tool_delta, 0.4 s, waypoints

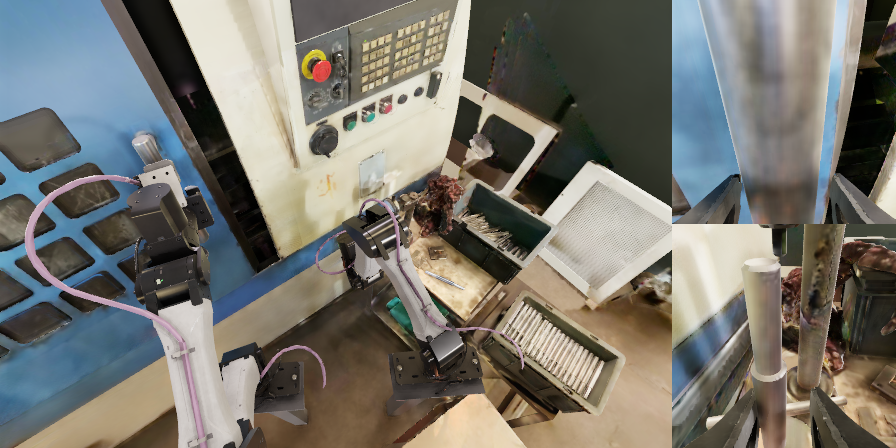R 137 918 581, 63 18 76, 77 0 -64, 26. L -315 489 397, -39 32 86, 91 0 41, 47. Camera 1046, -2 83 56, 100 3 0

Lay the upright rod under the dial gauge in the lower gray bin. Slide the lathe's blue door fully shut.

R499493500505499500474 L507499501500503500474
